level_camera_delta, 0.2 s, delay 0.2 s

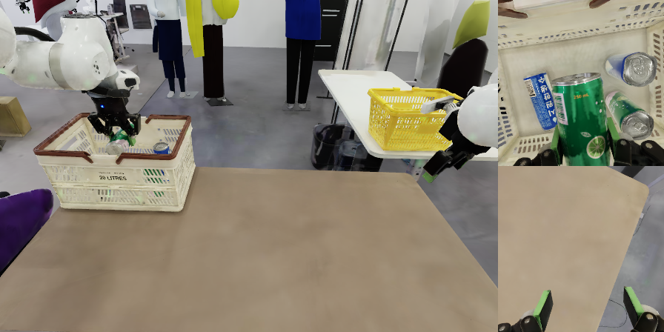R 482 395 544, 5 95 30, 91 -17 39, 88. L -371 426 721, 0 99 14, 100 1 -2, 54. Camera 612, 1 58 82, 100 -2 0

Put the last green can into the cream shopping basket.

R500500500500500500500 L487605510500500499460
